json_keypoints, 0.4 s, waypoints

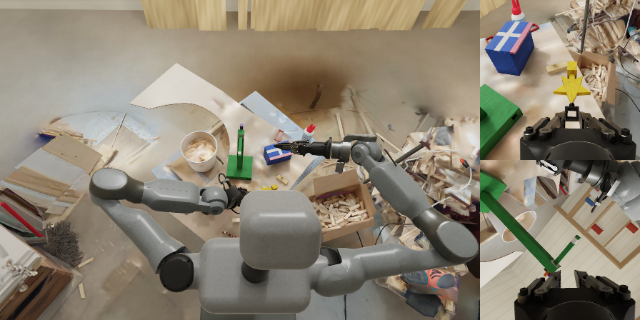R 442 -101 362, 24 94 -25, -65 35 68, 23. L 348 -27 86, 37 -57 -73, -87 -48 -6, 22. Camera -119 35 1295, 47 0 -88, 0 -100 -1
{"right": {"points": [412.8, -213.4, 391.0, 455.6, -108.1, 347.1, 428.1, -93.5, 375.9]}, "left": {"points": [303.9, 41.8, 174.4, 329.5, -36.9, 85.1, 366.0, -16.8, 87.6]}}

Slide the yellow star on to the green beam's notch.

{"right": {"points": [412.9, -213.5, 391.2, 455.8, -108.2, 347.1, 428.0, -93.4, 376.2]}, "left": {"points": [317.3, 36.9, 255.4, 350.9, -16.5, 152.9, 369.6, -14.0, 159.7]}}
